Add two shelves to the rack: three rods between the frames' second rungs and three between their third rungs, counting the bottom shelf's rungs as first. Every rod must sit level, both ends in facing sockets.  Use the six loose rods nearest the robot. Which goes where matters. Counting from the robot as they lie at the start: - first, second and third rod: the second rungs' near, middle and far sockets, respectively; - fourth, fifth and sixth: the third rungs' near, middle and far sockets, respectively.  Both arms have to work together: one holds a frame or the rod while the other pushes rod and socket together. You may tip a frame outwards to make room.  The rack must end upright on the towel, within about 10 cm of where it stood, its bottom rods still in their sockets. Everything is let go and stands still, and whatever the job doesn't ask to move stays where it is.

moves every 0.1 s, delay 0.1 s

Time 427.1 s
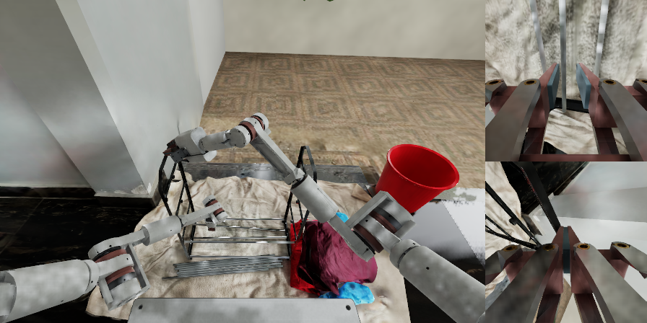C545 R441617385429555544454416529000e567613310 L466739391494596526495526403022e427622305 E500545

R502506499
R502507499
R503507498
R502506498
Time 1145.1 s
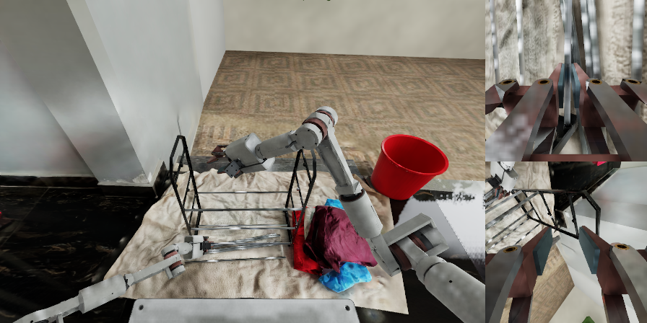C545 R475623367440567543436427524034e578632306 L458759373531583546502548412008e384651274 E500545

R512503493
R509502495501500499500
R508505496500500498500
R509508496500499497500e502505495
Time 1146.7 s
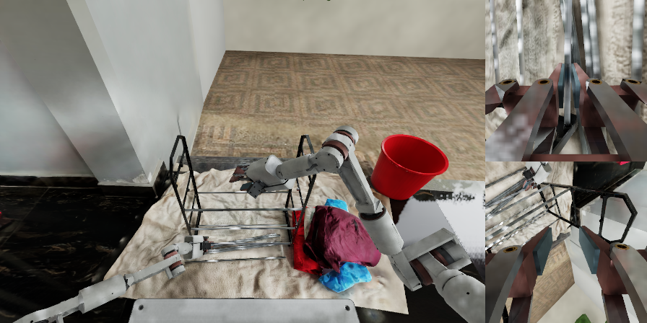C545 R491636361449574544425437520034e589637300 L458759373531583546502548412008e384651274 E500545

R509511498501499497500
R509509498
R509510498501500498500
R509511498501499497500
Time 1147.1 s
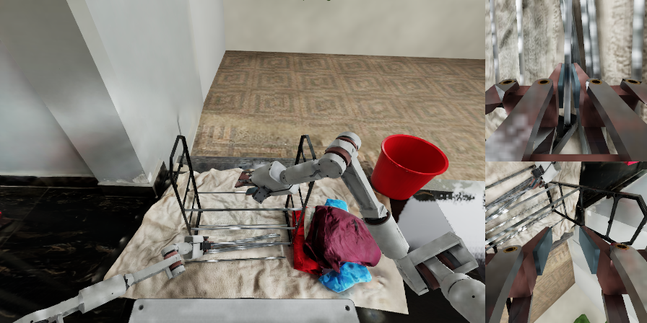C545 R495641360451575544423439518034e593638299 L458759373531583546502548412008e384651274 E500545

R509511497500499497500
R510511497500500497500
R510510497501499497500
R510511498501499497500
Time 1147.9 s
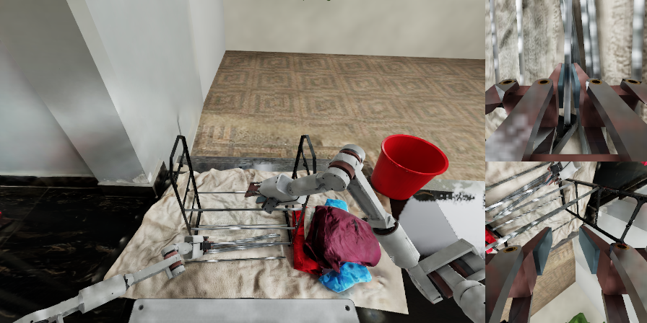C545 R502649358457579545417446515034e599640295 L458759373531583546502548412008e384651274 E500545

R509511497
R509511497501499498500
R510511498501499497500
R510511498501500497500
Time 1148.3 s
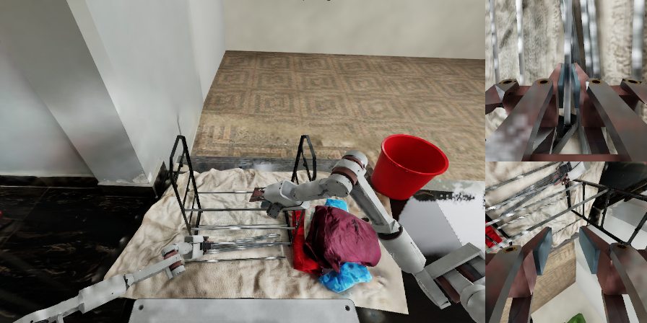C545 R506654357460580545415449514034e603641293 L458759373531583546502548412008e384651274 E500545

R509511497501500497500
R508510497500499497500
R509510498500499497500
R510510498501500497500
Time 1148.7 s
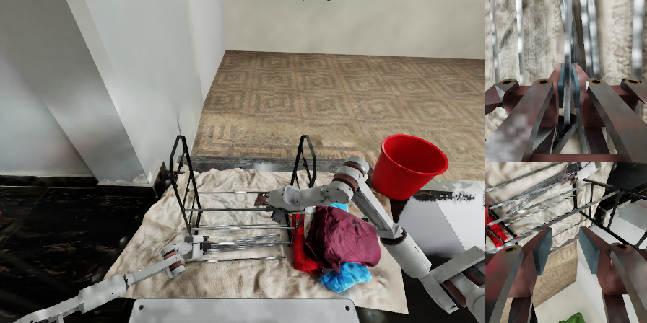C545 R510658356463581545413453513034e606642291 L458759373531583546502548412008e384651274 E500545

R510511497501500497500
R509511497501499497500
R509511498
R509511498500499497500
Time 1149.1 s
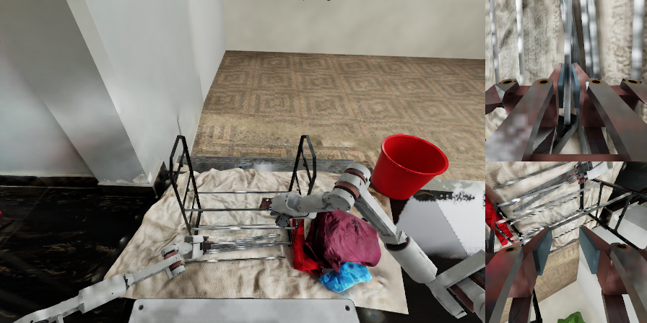C545 R514662355466582546411456512034e609643289 L458759373531583546502548412008e384651274 E500545

R510511497500499497500
R508509498501500498500
R509510498501500497500
R509511497500499497500
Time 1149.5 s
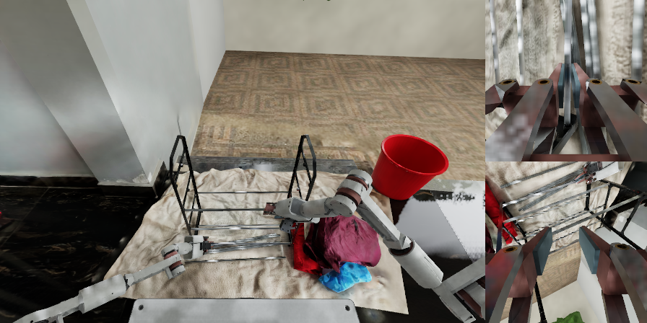C545 R517667354469583547409460511034e612643287 L458759373531583546502548412008e384651274 E500545

R510511497500499497500
R510511497501500497500
R509510497501500497500
R509511497501499497500
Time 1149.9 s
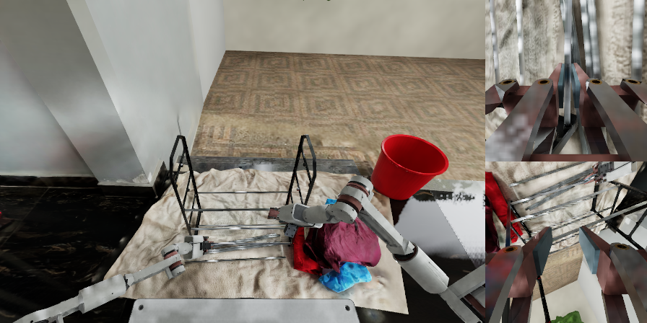C545 R521671353472584547407464510034e615644284 L458759373531583546502548412008e384651274 E500545

R510511498501499497500
R509510498
R508509498500499498500
R509510498500499497500
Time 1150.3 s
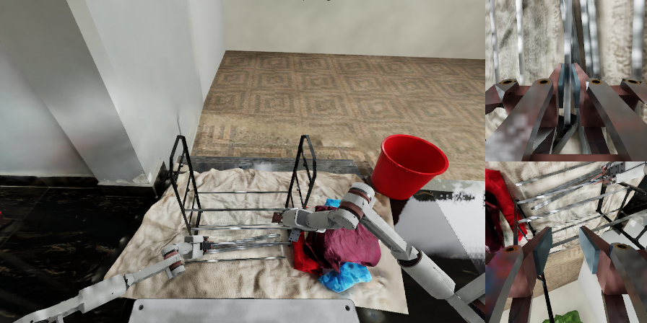C545 R525675352474584547406467508034e618644282 L458759373531583546502548412008e384651274 E500545

R509511499501500497500
R509512498501500497500
R509512498500499497500
R509512498500499497500
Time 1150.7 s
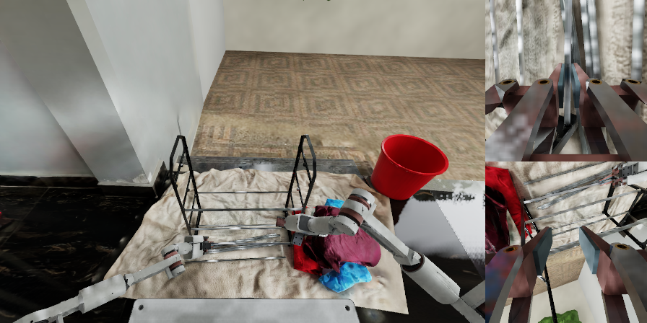C545 R529680352478585548405471507034e621644280 L458759373531583546502548412008e384651274 E500545

R509511498501499497500
R507509499
R506509500500500498500
R507512501500500497500
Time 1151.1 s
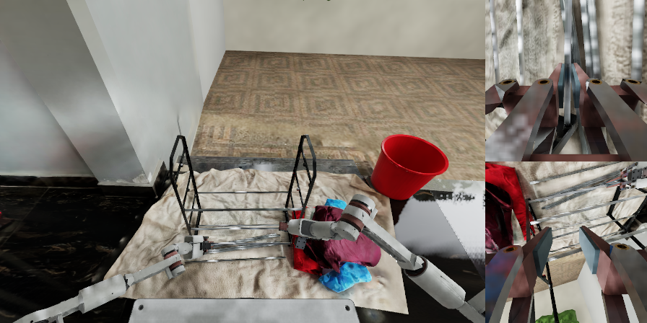C545 R532684352480585549404474506034e623644278 L458759373531583546502548412008e384651274 E500545

R506513502501499497500
R507513502
R507513501500500498500
R507513501500500497500
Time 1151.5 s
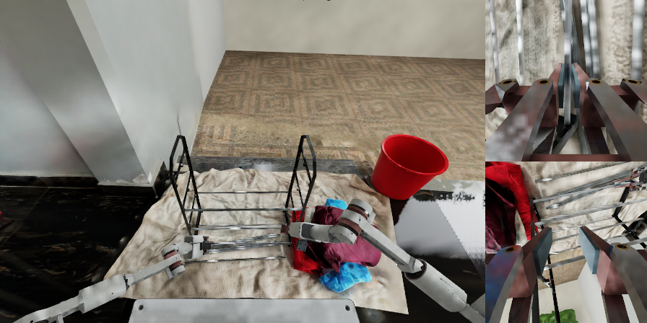C545 R535689352483585549403478505034e624644277 L458759373531583546502548412008e384651274 E500545

R506512502501499497500
R504507501
R504508501500500498500
R505511503
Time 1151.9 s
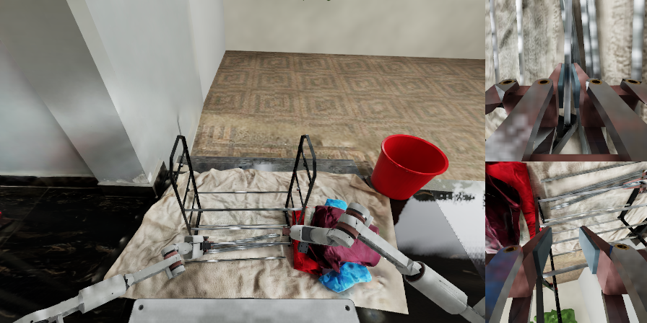C545 R537693353486585550402481504034e625644276 L458759373531583546502548412008e384651274 E500545

R505513503501499498500
R506513503501499497500
R506513502500499497500
R505513503
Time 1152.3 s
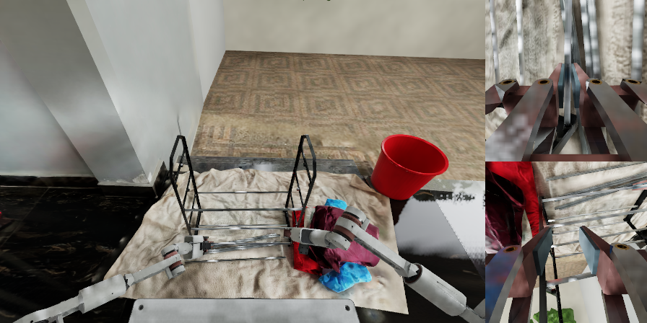C545 R539699355488585551401484503034e626644275 L458759373531583546502548412008e384651274 E500545

R505513503501500498500
R504508501
R504508501500499498500
R505511503500499498500
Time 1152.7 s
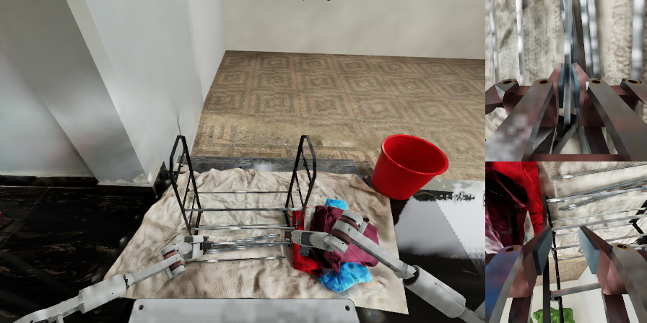C545 R541703355490585551401487502034e626645274 L458759373531583546502548412008e384651274 E500545

R505513503500500497500e496504494
R506513503e495505493
R504513502501499498500
R506513503
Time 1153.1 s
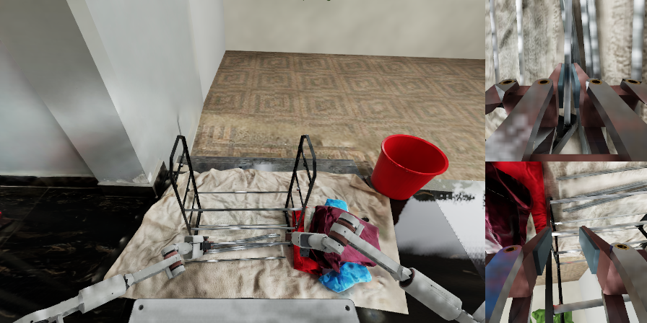C545 R543708358493585552400490502034e625646273 L458759373531583546502548412008e384651274 E500545

R505513502500500497500
R504508501
R502508501500499499500e496504493
R504511503501499498500e496505492
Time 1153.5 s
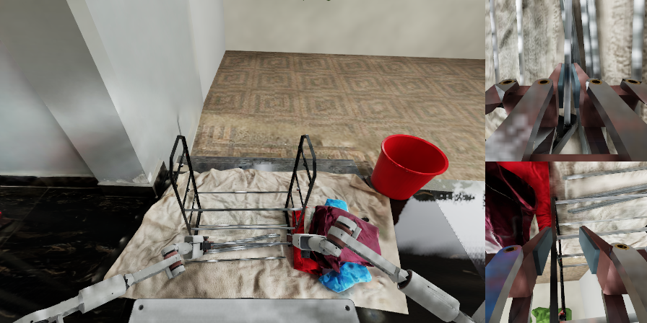C545 R545712358495585552400494501034e624646272 L458759373531583546502548412008e384651274 E500545

R505514502
R505513503500500498500
R506513503
R504512503501499498500
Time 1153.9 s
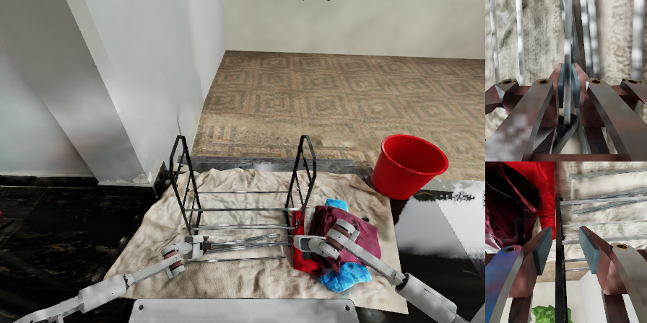C545 R547718360497585553400496501034e623648270 L458759373531583546502548412008e384651274 E500545

R504510503e495504493
R503511503e493505493
R503512504500500499500
R503513504
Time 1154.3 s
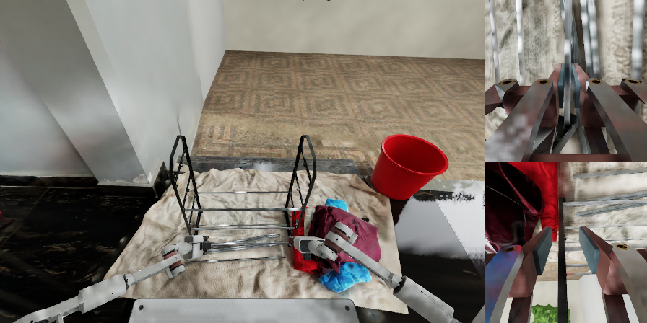C545 R549723361499584554400499500034e622649268 L458759373531583546502548412008e384651274 E500545

R502512505
R502510504
R502509504
R501509505e492504496
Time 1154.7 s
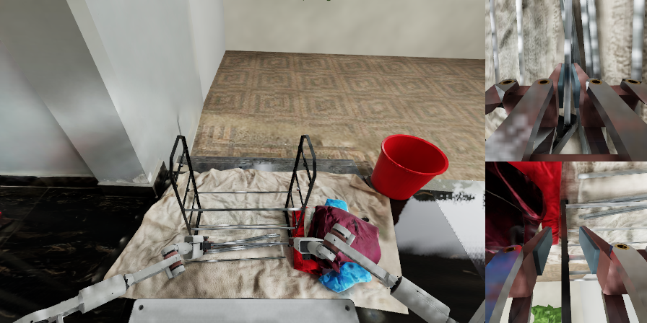C545 R550727363499585553400499500034e621649268 L458759373531583546502548412008e384651274 E500545

R501509505e492504496
R501508503
R501507503
R501506503
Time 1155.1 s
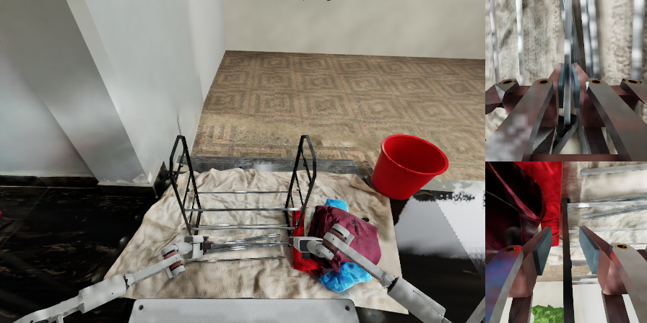C545 R551731365499584554400499500034e619650267 L458759373531583546502548412008e384651274 E500545

R500505502
R500504502
R500504502
R501504502
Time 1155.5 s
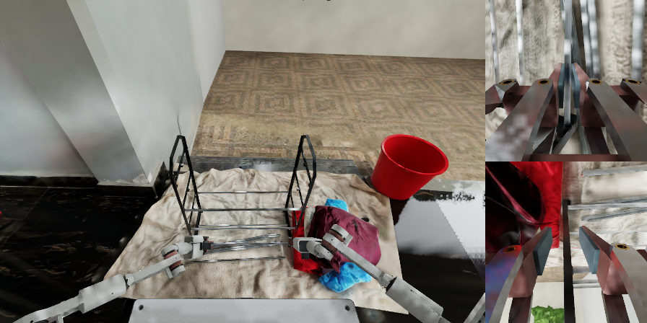C545 R551733366499585553400499500034e618650268 L458759373531583546502548412008e384651274 E500545

R501504502
R500503502e494503497
R500503502e494503497
R499504501
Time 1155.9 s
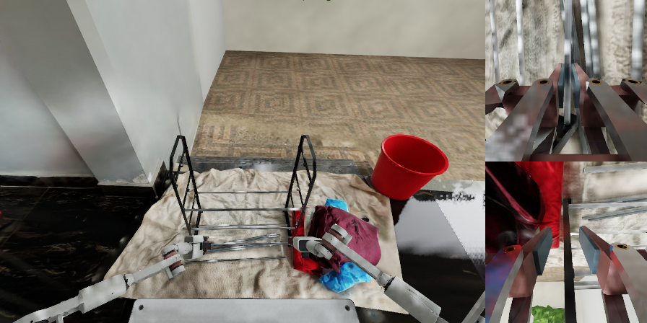C545 R551734367499584554400499500034e617650267 L458759373531583546502548412008e384651274 E500545

R500504502
R500503502
R500503501
R501504501
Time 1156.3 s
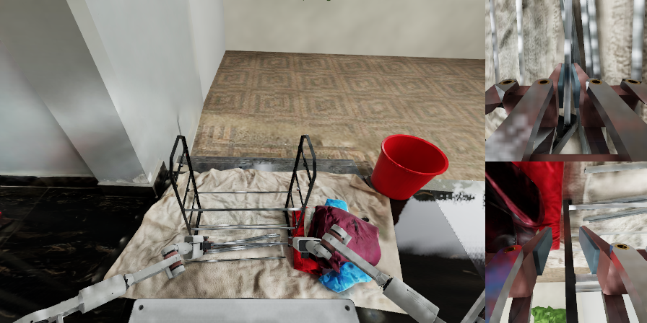C545 R551736368499585553400499500034e617651267 L458759373531583546502548412008e384651274 E500545

R501504502
R500503502
R500502501
hold
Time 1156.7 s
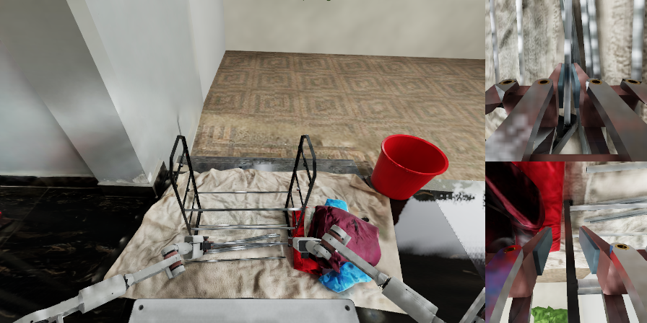C545 R552737368499585553400499500034e616651268 L458759373531583546502548412008e384651274 E500545

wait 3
R499504503500500499495
R497507505500500498495
R496508505
R497507505
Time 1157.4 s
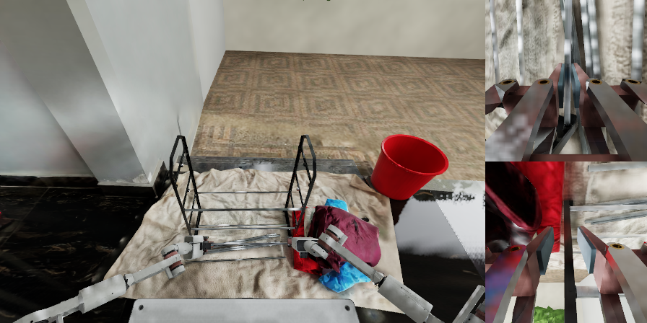C545 R551740370500585553400501500029e614651269 L458759373531583546502548412008e384651274 E500545

R499504503
R499504503500500500495
R499505503500500500495
R499505503
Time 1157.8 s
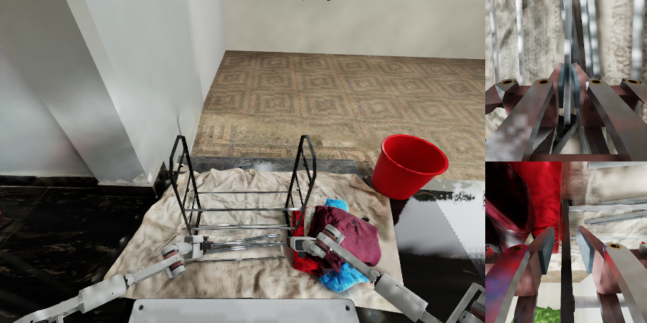C545 R550742371501585553400501500025e612651270 L458759373531583546502548412008e384651274 E500545

R499505503
R499504502e494502498
R500503502e494502497
R499503502
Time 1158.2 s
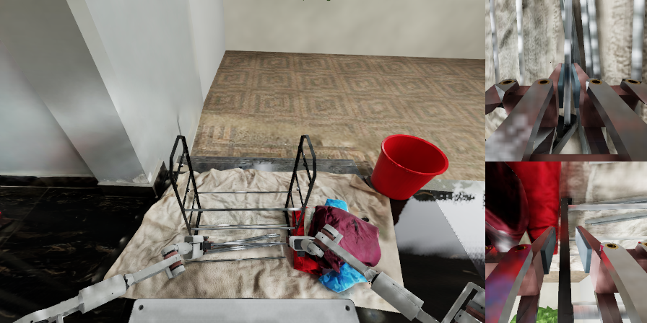C545 R550743373501584554400501500025e611651270 L458759373531583546502548412008e384651274 E500545

R500504502
R500503502
R500503502
R499503502
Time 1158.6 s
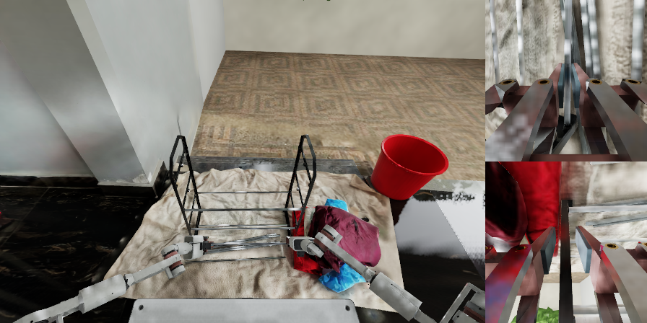C545 R550745373501585553400501500025e610652270 L458759373531583546502548412008e384651274 E500545

R500503502
R500503502
R500503502
R500503502
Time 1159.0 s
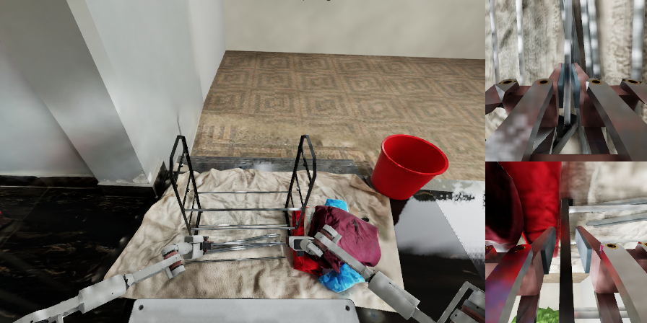C545 R550746374501585553400501500025e609652271 L458759373531583546502548412008e384651274 E500545

R500503503
R499503502
hold
hold
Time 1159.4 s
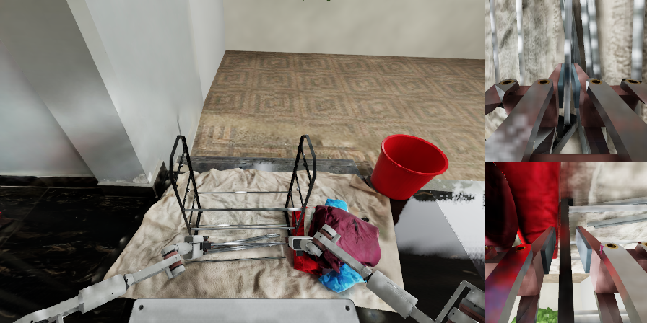C545 R550747374501585553400501500025e608652271 L458759373531583546502548412008e384651274 E500545

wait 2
R500500500500500500495
R500500500500500500495
R500500501500500500492
R500500500500500500493
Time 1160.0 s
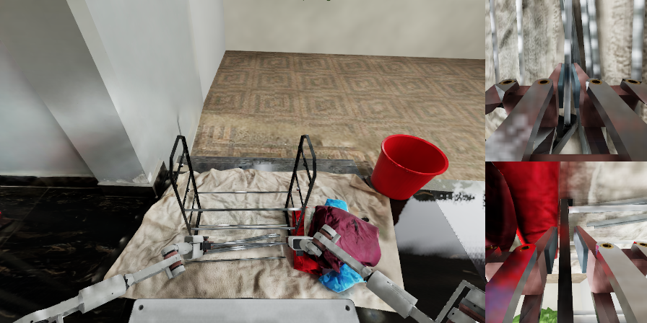C545 R550747375501585553400501500019e608652272 L458759373531583546502548412008e384651274 E500545

R500500500500500500495
hold
hold
hold
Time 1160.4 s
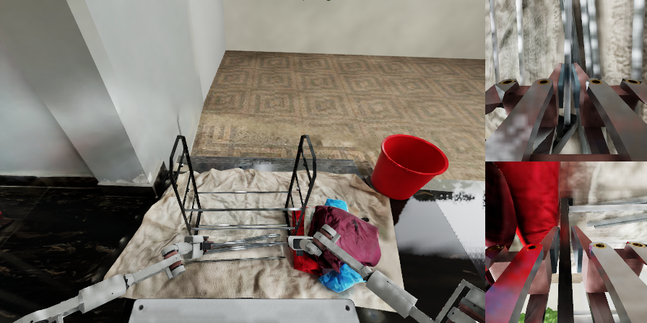C545 R550747375501585553400501500014e608652272 L458759373531583546502548412008e384651274 E500545

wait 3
R500500500500500500495
R500500500500500500495
R500500500500500500495
R500500500500500500495
R500500500500500500495
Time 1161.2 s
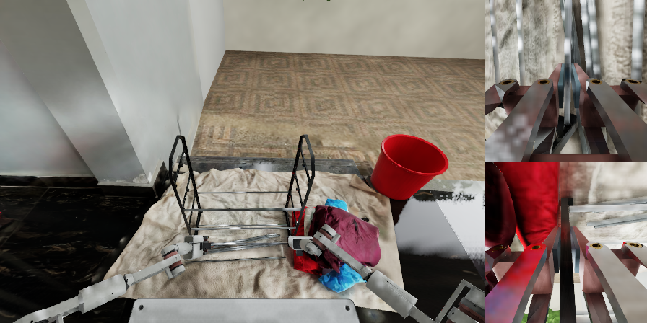C545 R550747375501585553400501500011e608652272 L458759373531583546502548412008e384651274 E500545

R500500500500500500495
R500500500500500500506
hold
hold
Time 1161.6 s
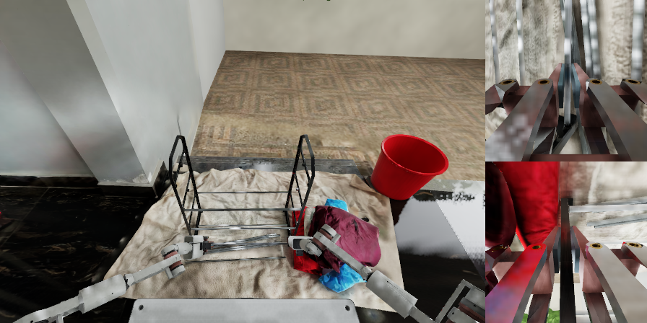C545 R550747375501585553400501500011e608652272 L458759373531583546502548412008e384651274 E500545

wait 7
L499500500
R498500500
R498500500500501500500 L499500500
R498500499 L499500499
R497500499500501500500 L498500499
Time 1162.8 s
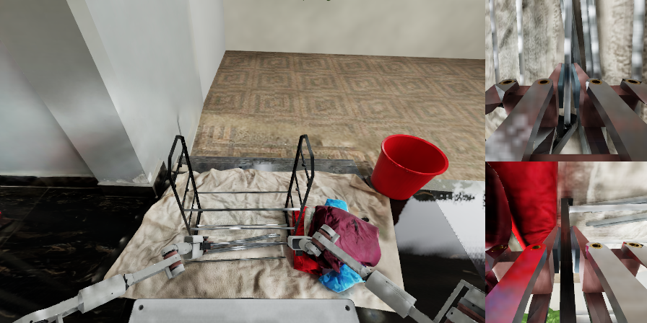C545 R549747375501584554400501500011e607652272 L457759373531583546502548412008e384651274 E500545

R497500500 L498500500
R498500500
hold
hold
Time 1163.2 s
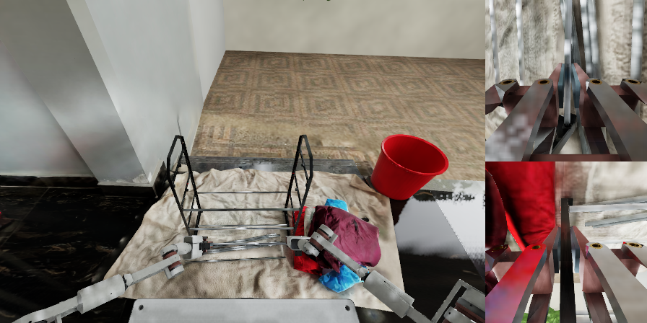C545 R549747375501584554400501501011e606652272 L457759373531583546502548412008e384651273 E500545

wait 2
L501500500
L501500499
hold
L501499500
hold
L501499499
L501498498500500501500
L500497499e504503494
L501497499e504503494
L501498498
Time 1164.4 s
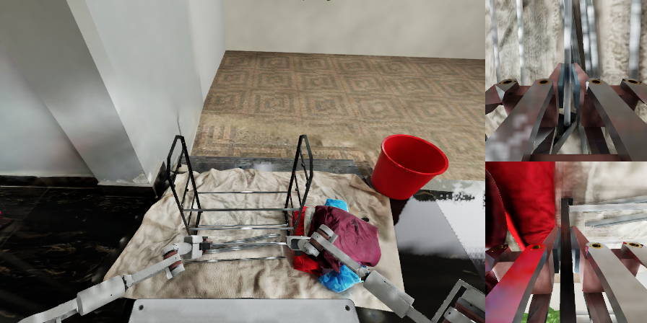C545 R549747375501584554400501501011e606652272 L457758372530583546502548412008e384652272 E500545

L500498498500500501500
hold
hold
hold
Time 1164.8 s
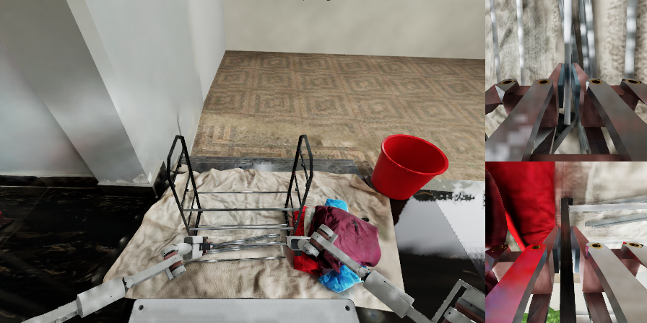C545 R549747375501584554400501501011e606652272 L457758372529584546502548412008e384652271 E500545

hold
L500499501
hold
L500500501
R499500500500501500500 L499500500
hold
R498500499 L499500500
L499500501
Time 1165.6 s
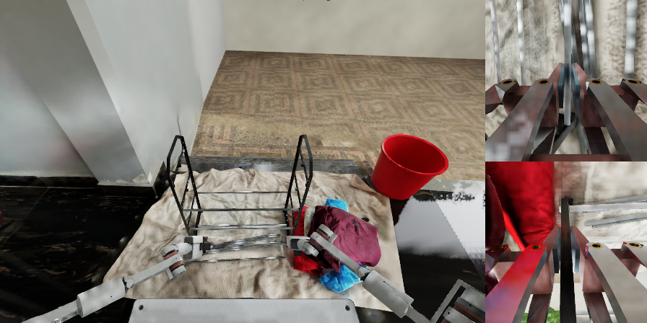C545 R549747375502584554400501502011e606652272 L457757372529584546502548412008e384652271 E500545

L498500500
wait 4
L500501501
L500502502
R499500500 L499501501
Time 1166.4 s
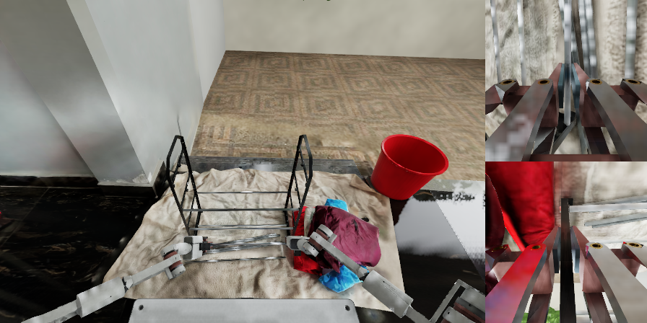C545 R548747375502584554400501502011e606652272 L457758372529584546502548412008e384652271 E500545

hold
R499499500500501500500
R500500500 L499500500
hold
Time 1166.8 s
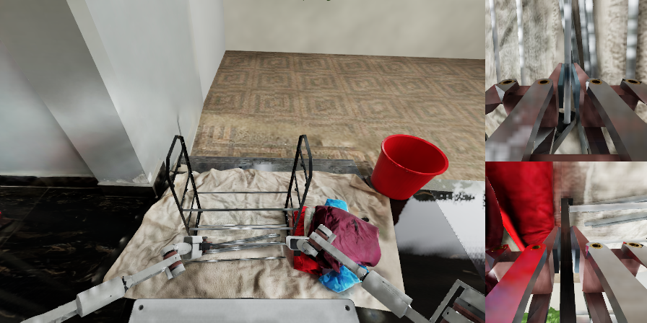C545 R548747374502584553400501503011e605652272 L456758372529584546502548412008e384652272 E500545

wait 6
L499500500
R499500500
L499500500
R499500500 L499500500
R499500500500501500500 L498500501
R498500500
L499500500
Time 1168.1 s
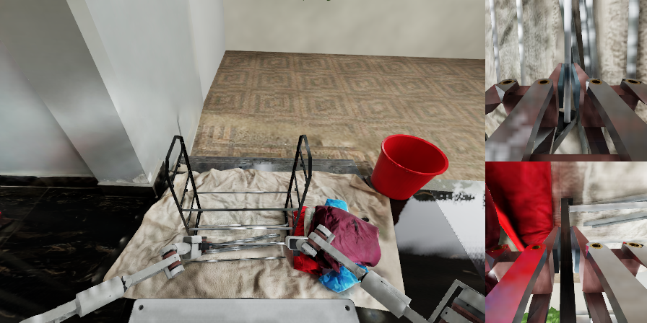C545 R548747374503584553400501504011e605652272 L456758372529584546502548412008e383652272 E500545

hold
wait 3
R499500499500501500500 L499500500
L498500500
R498500499500502500500 L498500500
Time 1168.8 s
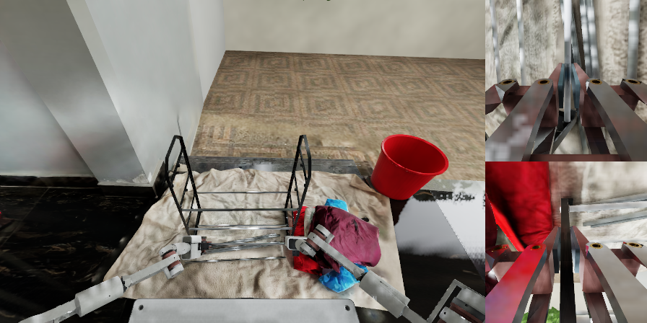C545 R547747374503584554400501504011e604652272 L455758372529584546501548412008e383652272 E500545

R499500498 L498500500
R497500498 L498500500
R498500498500502500500 L498500500
R498500498 L498500500
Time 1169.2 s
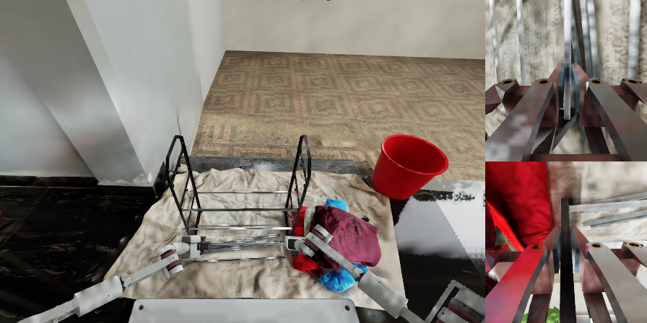C545 R547747374505584554400501507011e603652272 L454758372529584546501548412008e383652272 E500545

R498500498 L498500500
hold
hold
hold
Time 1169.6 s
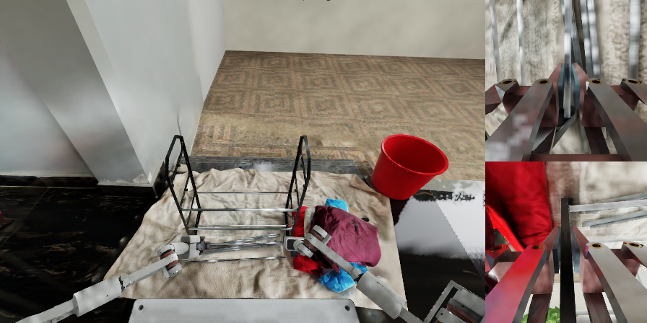C545 R547747374505584553400501507011e602653271 L454758372529584546501548412008e382652272 E500545

hold
R500500500500501500516 L500500500500499500514
R500500500500501500516 L500500500500499500509
R499500500500500500512 L500500500500500500506
hold
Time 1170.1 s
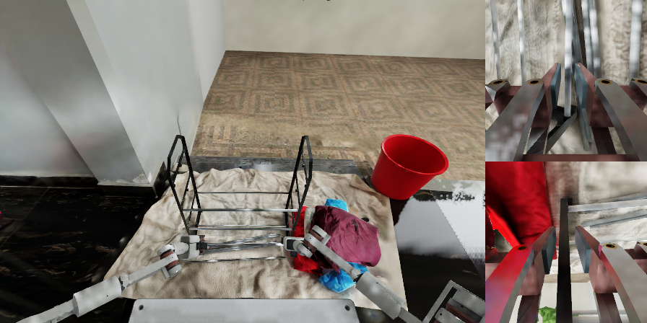C545 R546747374505584553400501508025e602653271 L454758372529584546502548412018e382652271 E500545

hold
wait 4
R500495497500500500505 L499496497500500500505
R500490494500500500505 L497491494500500500505
R499488493 L495490493
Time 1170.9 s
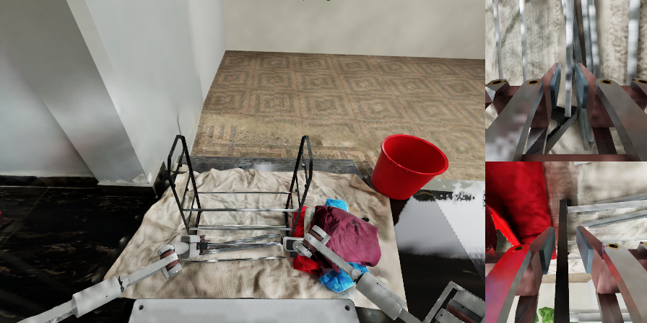C545 R546745372505584553400501508029e603653271 L454756372529584547502548412021e381652270 E500545

R500488492 L496489494
R499489493 L496490494
R499489493500500500491 L497493494499500501500
R500488493500500500491 L497496494498499502500
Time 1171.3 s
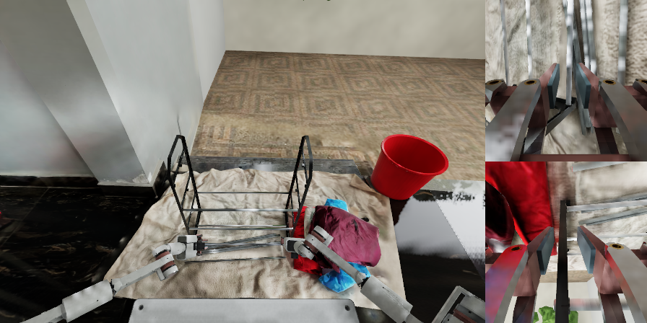C545 R545740369505584553400501508027e605653268 L452752369528584546501548412021e377651268 E500545

R500487494500500500494 L499497494497499502500
R500487494 L499497494497500502500
R500488494 L499497495498500501500
R500488494 L499497495498499501500
